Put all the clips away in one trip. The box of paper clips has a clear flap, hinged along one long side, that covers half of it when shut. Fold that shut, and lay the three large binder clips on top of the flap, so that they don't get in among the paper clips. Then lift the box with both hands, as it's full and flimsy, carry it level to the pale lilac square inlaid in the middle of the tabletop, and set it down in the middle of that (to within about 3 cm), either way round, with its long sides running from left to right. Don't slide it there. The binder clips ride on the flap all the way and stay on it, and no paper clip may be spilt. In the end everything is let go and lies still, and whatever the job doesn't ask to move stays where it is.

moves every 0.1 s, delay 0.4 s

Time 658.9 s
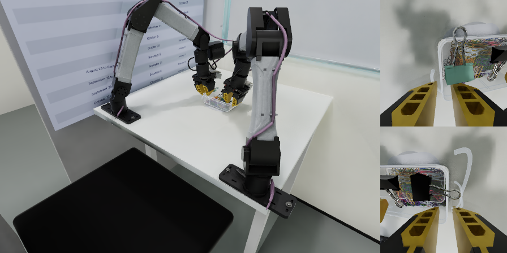C535 R544607453488598514574518435022 L522608471517598487572478435021

R505474494500498502500 L487477503499498505500
R503489495499498503500 L488494500498498506500
R501503497497498503500 L489507498498498507500
R500508500498498503500 L492510498499498506500
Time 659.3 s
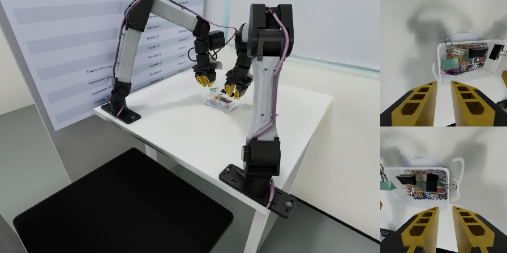C535 R546597453488598515574519436022 L522596473520597488572477434021

R500508503499498503500 L495510499499497505500
R501509504500498503500 L496509500500497504500
R501508504 L497509500500497504500
R500509504 L497509501500498504500
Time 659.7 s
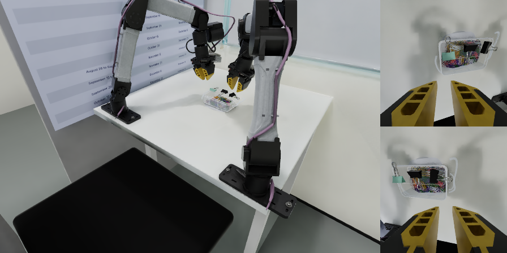C535 R547590451488598514574519435022 L520590474519597487572478434021

R499509503 L497509501500498504500
R499507502 L498509501500499503500
R500503502 L498508500
L498506500
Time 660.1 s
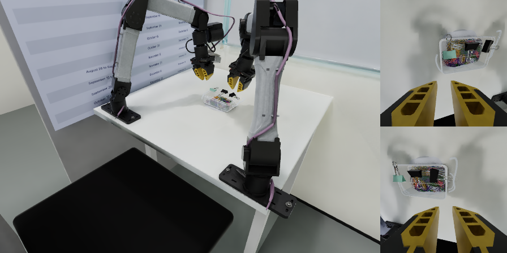C535 R547590451486598514574520436022 L520590474518597487573478435021

L499503501
hold
hold
hold
